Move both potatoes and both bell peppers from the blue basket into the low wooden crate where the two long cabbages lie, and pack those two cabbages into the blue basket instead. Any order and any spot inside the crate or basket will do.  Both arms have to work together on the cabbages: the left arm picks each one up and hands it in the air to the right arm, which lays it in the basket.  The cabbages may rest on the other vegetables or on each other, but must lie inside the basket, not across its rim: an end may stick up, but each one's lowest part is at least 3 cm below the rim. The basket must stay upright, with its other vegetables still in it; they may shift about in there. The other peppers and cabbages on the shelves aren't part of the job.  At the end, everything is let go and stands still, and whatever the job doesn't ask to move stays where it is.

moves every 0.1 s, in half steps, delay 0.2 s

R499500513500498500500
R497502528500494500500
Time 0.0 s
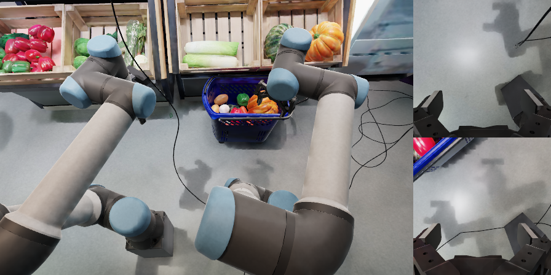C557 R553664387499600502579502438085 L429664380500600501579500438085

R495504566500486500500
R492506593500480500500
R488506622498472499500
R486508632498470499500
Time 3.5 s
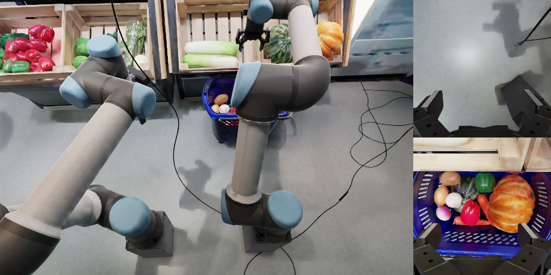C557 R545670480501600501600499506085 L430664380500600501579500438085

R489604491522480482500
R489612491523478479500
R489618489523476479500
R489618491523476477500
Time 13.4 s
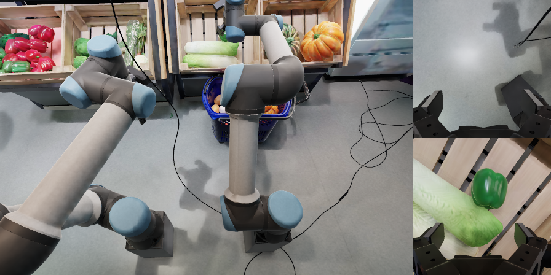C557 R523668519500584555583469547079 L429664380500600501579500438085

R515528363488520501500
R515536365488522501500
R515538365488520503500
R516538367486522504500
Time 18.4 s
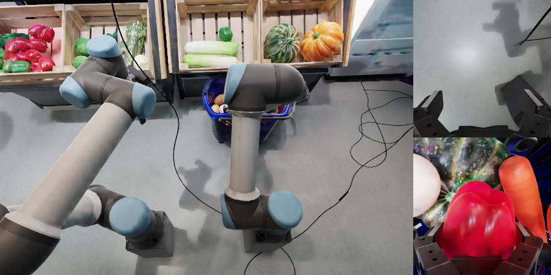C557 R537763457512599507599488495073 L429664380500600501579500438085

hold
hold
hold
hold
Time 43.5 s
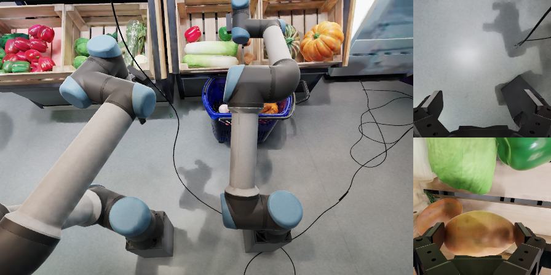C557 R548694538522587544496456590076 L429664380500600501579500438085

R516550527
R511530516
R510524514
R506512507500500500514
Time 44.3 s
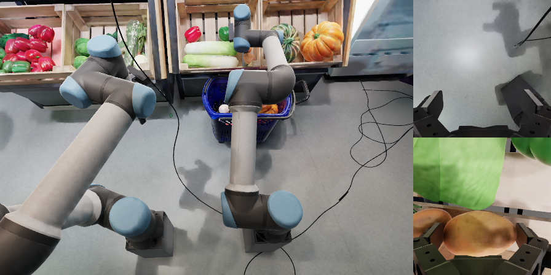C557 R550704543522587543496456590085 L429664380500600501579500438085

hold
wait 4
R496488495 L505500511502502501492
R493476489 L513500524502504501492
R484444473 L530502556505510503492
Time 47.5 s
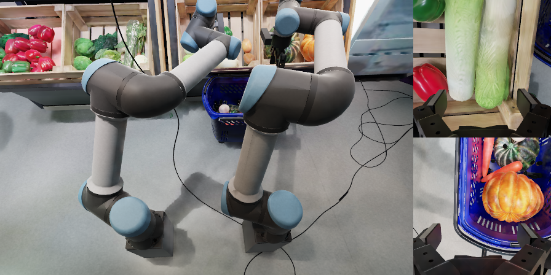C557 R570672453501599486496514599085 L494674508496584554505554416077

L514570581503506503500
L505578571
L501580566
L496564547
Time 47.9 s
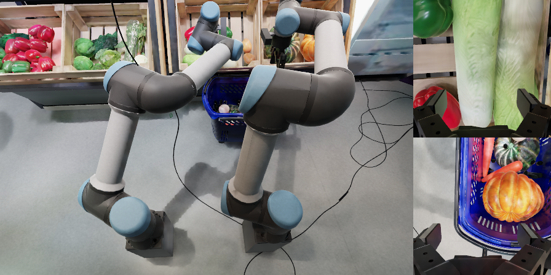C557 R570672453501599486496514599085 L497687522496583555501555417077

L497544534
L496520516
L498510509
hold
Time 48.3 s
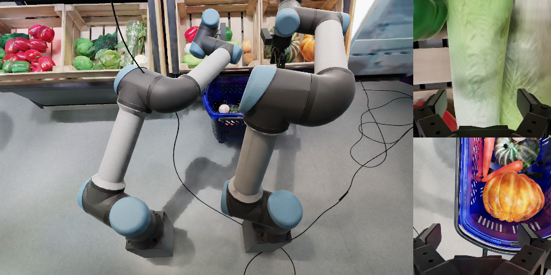C557 R570672453501599486496514599085 L497694528496583555501555417077

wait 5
L498502507
L497504513
L496506518
L496508518
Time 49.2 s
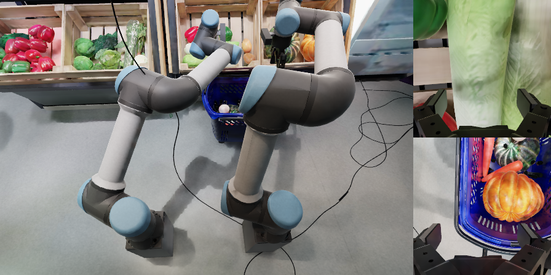C557 R570672453501599486496514599085 L496694529496583556501556417077

L496510518
L498512515
L497514513
L499516511
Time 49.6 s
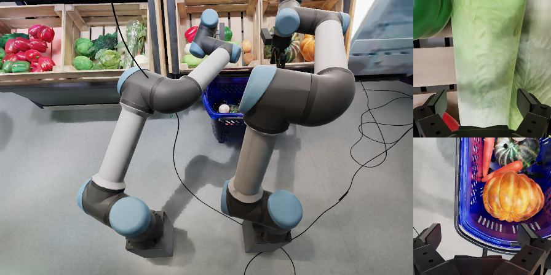C557 R570672453501599486496514599085 L496696532496583556501556417077

L499518511
L499516511
L499516511
L499516511
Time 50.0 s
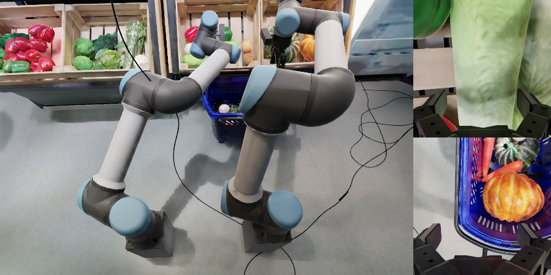C557 R570672453501599486496514599085 L496699534496583556501556417077

L499518511
L497518511
L497518511
L497516511
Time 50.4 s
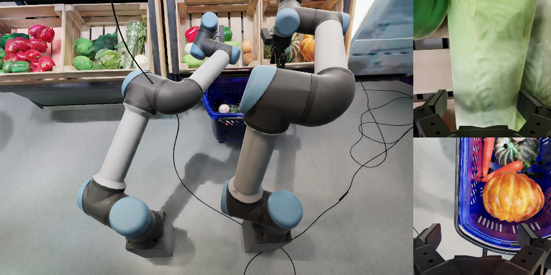C557 R570672453501599486496514599085 L496702536497583556501556417077

L498510507
L499506502
hold
hold
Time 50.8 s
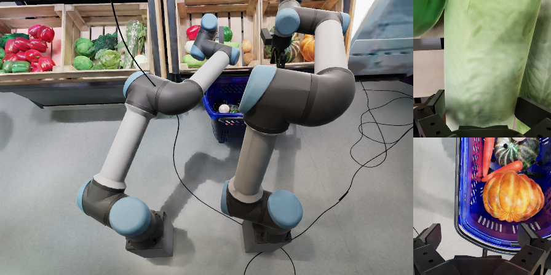C557 R570672453501599486496514599085 L496703538497583556501556417077

hold
L499500498500500500460
L499500498500500500460
L499498498500500500460
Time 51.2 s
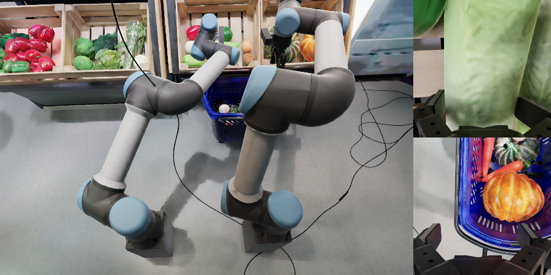C557 R570672453501599486496514599085 L496704538497583556501556417071

L499498498500500500460
L499498498500500500460
L499498498500500500460
L502488491
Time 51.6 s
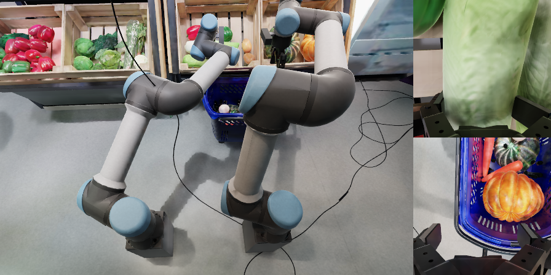C557 R570672453501599486496514599085 L495704537497583556501556417067

L502476483
L506454467
L509438456
L513422449504500499490
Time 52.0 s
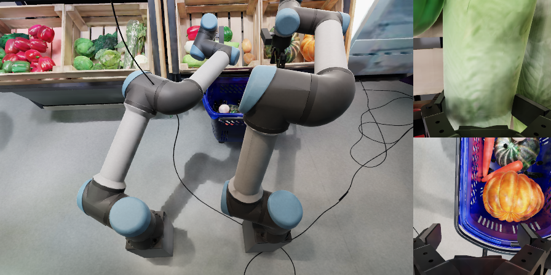C557 R570672453501599486496514599085 L495700534496583555501555417066

L515418448506502498490
L518404437510504499460
L520392428512506499460
L520406414516508498460
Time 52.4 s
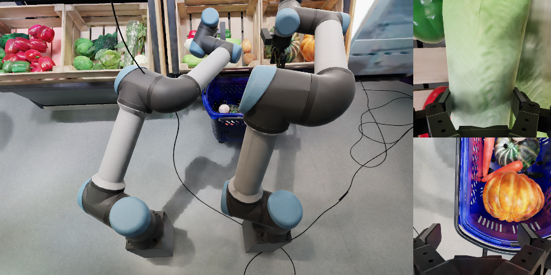C557 R570672453501599486496514599085 L497686524497581558500558419060

L521428409520508497460
R489494507498502501500 L522466392524510498490
R480490512496504501500 L522486384528512496490
R455476525492512500500 L522502374530514496490
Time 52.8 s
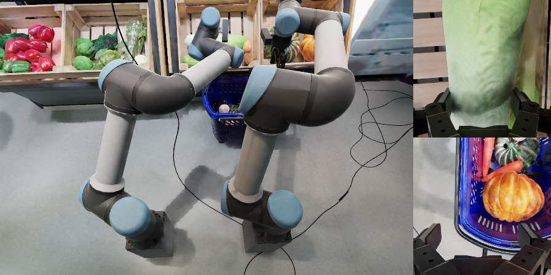C557 R569671453501599486496514599085 L501676507502573568497568427060

R437468536488518501500 L522504376530514496490
R411458547484524502500 L523508373530514496490
R398458551482526503500 L522510374530514496490
R383474542484524502500 L520508385528514496490
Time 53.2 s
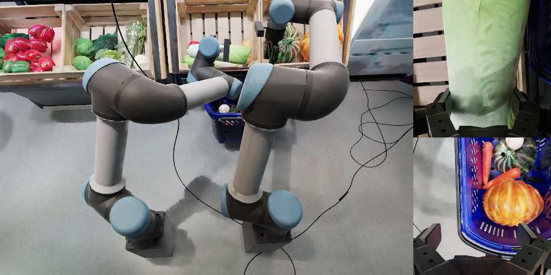C557 R556665460498598478508522597085 L504679484510559580493581441060

R378494531488520501500 L517506396526512497490
R385520511492512500500 L515502425518508497490
R396532499496506501500 L511500447512506497490
R428532493 L506496478506502498490
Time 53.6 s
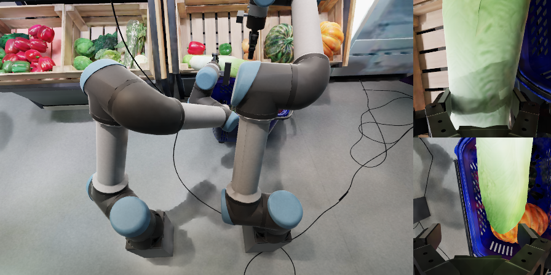C557 R535664464495596472518529594085 L507682467516547587491588454060

R451524495 L503494489
R479512498 L501494498
R491506498 L503496497
L503494497
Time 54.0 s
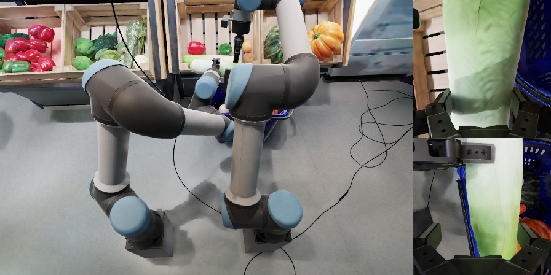C557 R527667463494596472519529594085 L507682465517546587491589455060

L503496497
L503496497
L503496497
L503496497
L503496497
L501496498
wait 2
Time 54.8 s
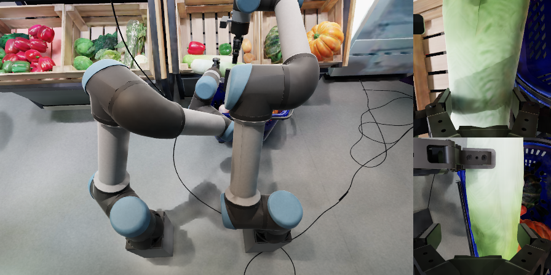C557 R527667463494596472519529594085 L507681465517545587491589456060

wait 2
R502512506
R501526512
R502546516
R502558516
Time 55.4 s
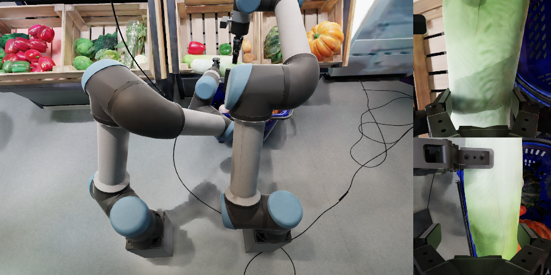C557 R527670464494596472519529594085 L507681465517545587491589456060

R501562504
R500558494
R499548488
R497538490
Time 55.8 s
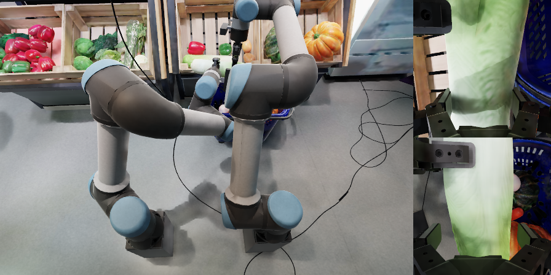C557 R527680465494596472519529594085 L507681465517545587491589456060

R497530490
R498526492
R497512497500500500460
R498498501500500500460
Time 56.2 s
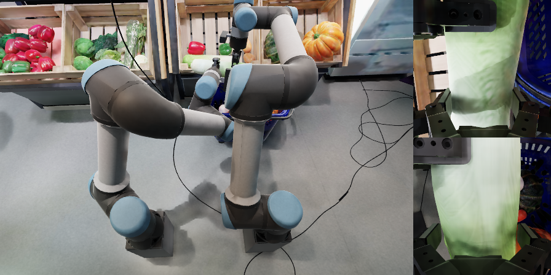C557 R527686463494596472519529594084 L507681465517545587491589456060

R498494501500500500460
R498498499498500499460
R498500499498500499460
R498500499500500500460
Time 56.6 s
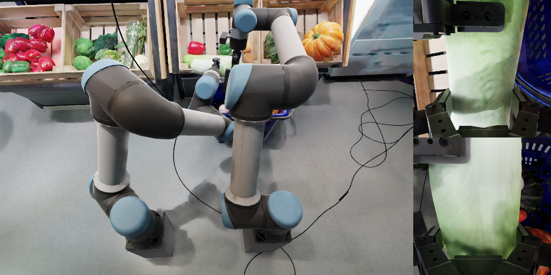C557 R527686463494596472519529594072 L507681465517545587491589455060

hold
hold
hold
L500500500500500500525
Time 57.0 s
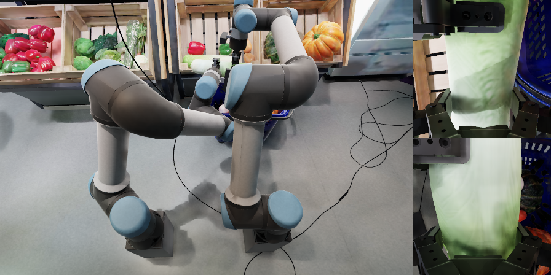C557 R527685463494596472519529594072 L507681465517545587491589455060

L500500500500500500525
L500500500500500500525
L500500500500500500519
L500500500500500500507
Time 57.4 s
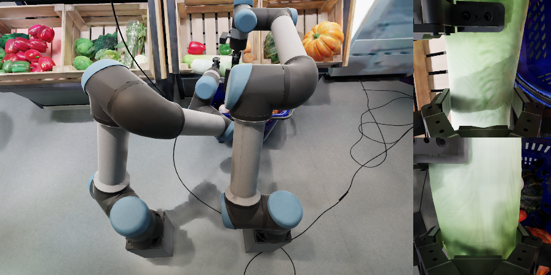C557 R527685463494596472519529594072 L507681465517545587491589455077

hold
hold
L493494489
L488488478
L470472450
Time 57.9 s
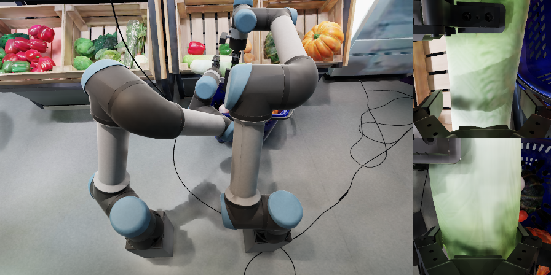C557 R527685463494596472519529594072 L507681465517545587491589456085

L458462431
R510506506501498498490 L451460433494500502500
R517512510505496495490 L451468449490498501500
R539526522516492489490 L446482484480496501500
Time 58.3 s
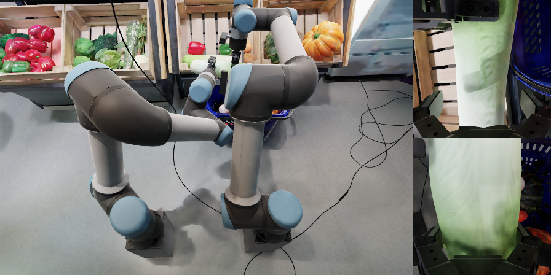C557 R527686463494596472519529594072 L500675454517546587491589455085

R556538530523488485490 L438492507471492502500
R576548542530484479490 L428500534459490503500
R585552545531482477490 L423502544454488504500
R587556547535480476490 L432504564449488504500
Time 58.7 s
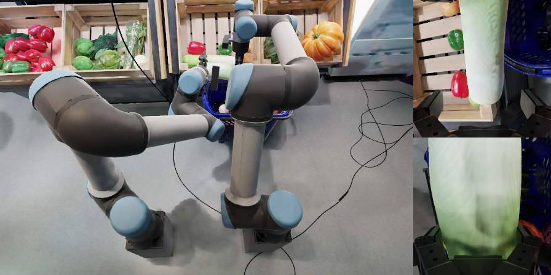C557 R535692469504599484514516598072 L490673453513561578492579440085

R587556545535480476490 L444506575449486504500
R572564545537480475490 L474510594453488502500
R562572543537480475490 L493514603457488503500
R535586538537480475490 L521518615464492504500
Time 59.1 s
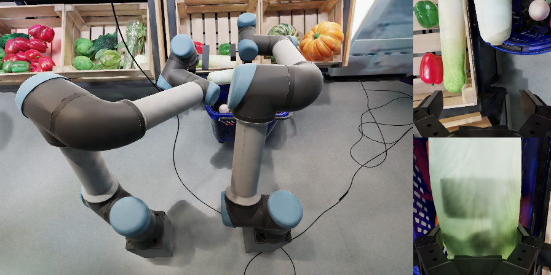C557 R552705479522597511499489599072 L480674469505585553496553415085

R519594532535480476490 L535520619468492503500
R503594526533482476490 L545522620469492502500
R498590521529482478490 L547522620469492502500
R496570516521488484490 L546534616472492504500
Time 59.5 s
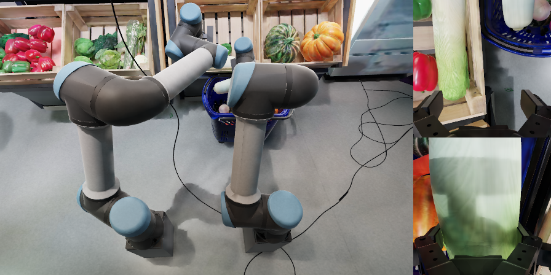C557 R555720485532589533486470594072 L486676488501593537499537407085

R497554511512492491490 L544548615474494503500
R498538507505498496490 L535568596480494501500
R497536505 L528578579485496500500
R497532503 L520588557492498500500
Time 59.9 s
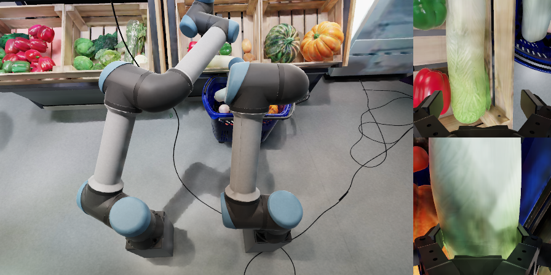C557 R554730488536582544478462590072 L494683508499598521503521402085

R499528504 L515594548
R499516502500500500514 L506578531
R501506502500500500513 L504556522
R502498501500500500513 L499528511
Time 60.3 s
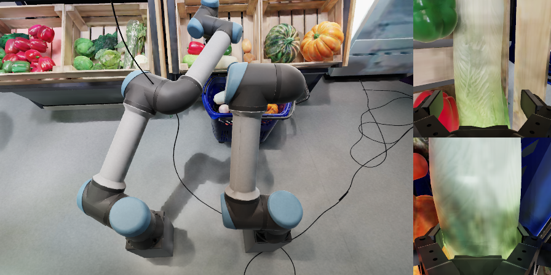C557 R553736488536582544478462590072 L498698517498598518503518402085

R502498501500500500508 L497514505
L497506503
L496506501
L496504501
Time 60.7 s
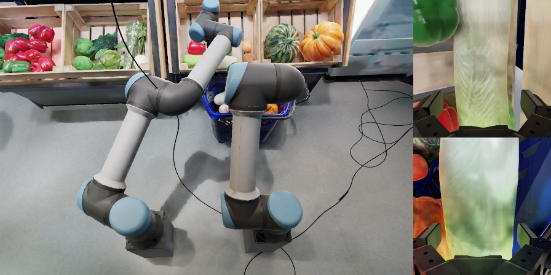C557 R553736488535583544477462590084 L499701518498598518503518402085

L496506501
L496502501
L496502501
L496502501
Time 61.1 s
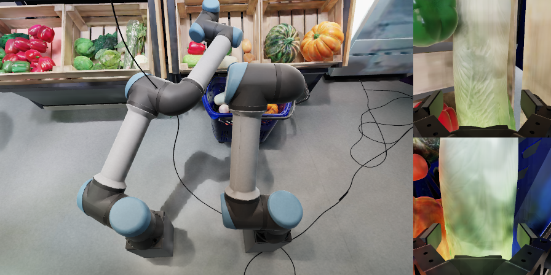C557 R553736488536583544478462590084 L498701518498598517503517402085

L496502501
L496502501
L496502501
L496502501
L496502501
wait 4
R501494496499500504500
R504488493499502511500
R509472481499502527500
R514462474498504540500
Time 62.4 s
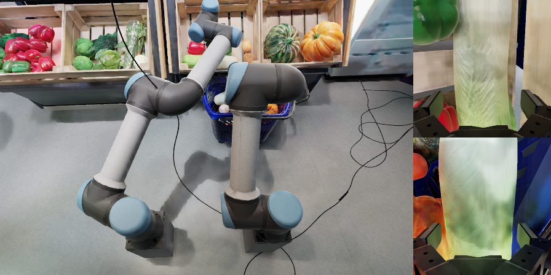C557 R554734488532584543480461590084 L498701518498598517503517402085

R516442460493504550500
R518430454489504553500
R522414444483504544500
R525406441478504533500
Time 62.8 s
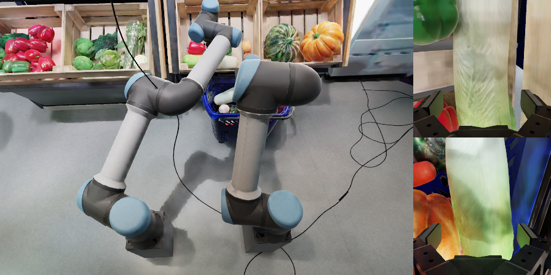C557 R557722481506592539494461592084 L498701518498598517503517402085

R525398439469502517500
R525394439467500507500
R525394439465498499500
R525394441466498497500
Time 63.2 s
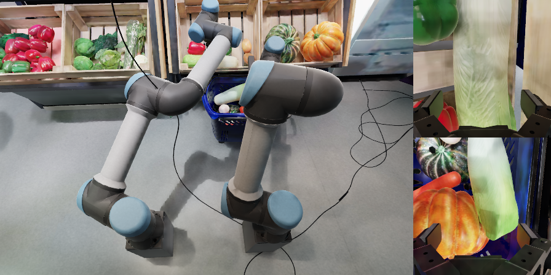C557 R562703470496598521498479598084 L498701518498598517503517402085

R526394443465496495500
R526392443465496495500
R525402446468498496500
R522412451470498498500
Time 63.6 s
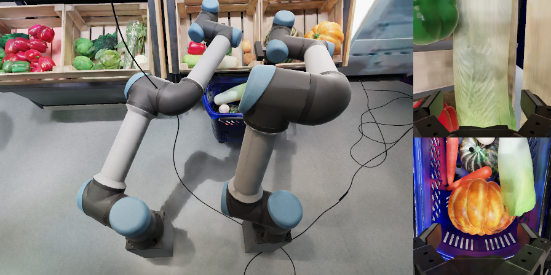C557 R567683459499600499496501600084 L498701518498598517503517402085

R513440465479498498500
R509460479487498497500
R504486491
R501496496
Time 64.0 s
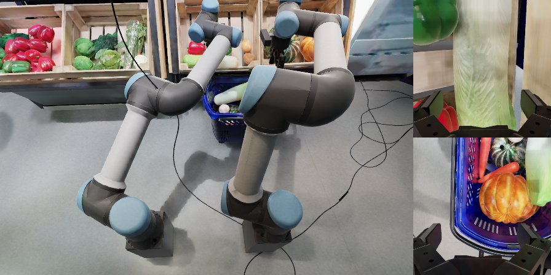C557 R569673453501599487495513599084 L498701518498598517503517402085

hold
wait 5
L501508504
L500516506
L500520506
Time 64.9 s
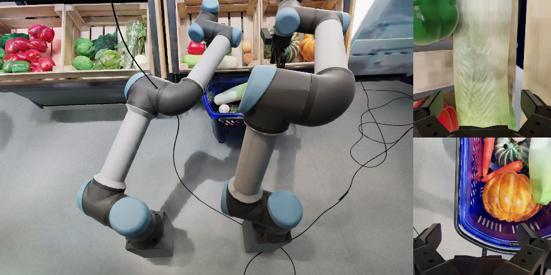C557 R570672453501599486495514599084 L498702519498598517503517402085

L500518506
L500520506
L500522506
L499522504
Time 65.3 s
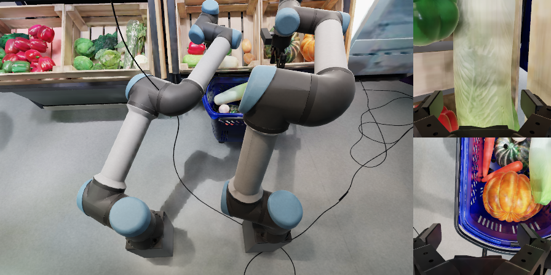C557 R570672453501599486495514599084 L498705520498598517503517402085

L499522504
L499524504
L499524504
L501524502
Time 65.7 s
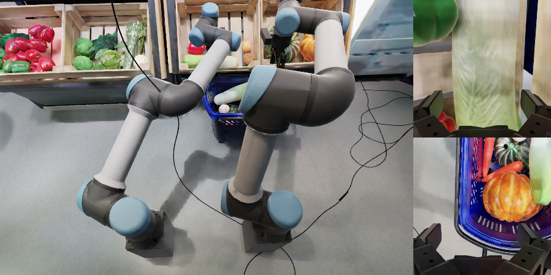C557 R569672453501599486495514599084 L498709521498598517503517402085

L501524502
L499524502
L499524502
L499524502
